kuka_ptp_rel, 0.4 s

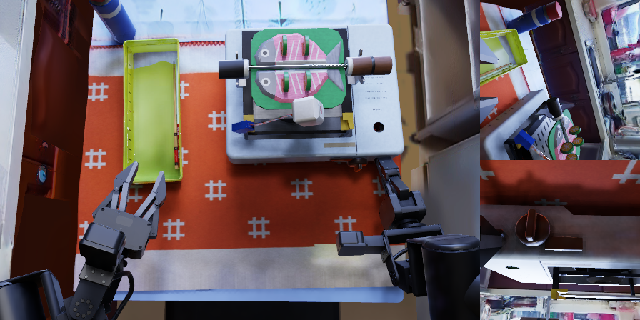R joints -50 -56 120 -113 -16 50 -58, 366 -250 70, 92 11 -38, 38 5 93, 0. L joints 6 71 -58 -135 34 -2 51, 321 173 212, 91 -24 -34, -31 -94 -16, 36. Camera 230 11 843, 19 2 -98, 1 -100 -2

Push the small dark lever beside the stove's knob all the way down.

R: PTP_REL {A1 0.87, A2 1.08, A3 -0.27, A4 2.07, A5 -0.15, A6 -0.97, A7 -0.33}
L: GRIP(36.2)
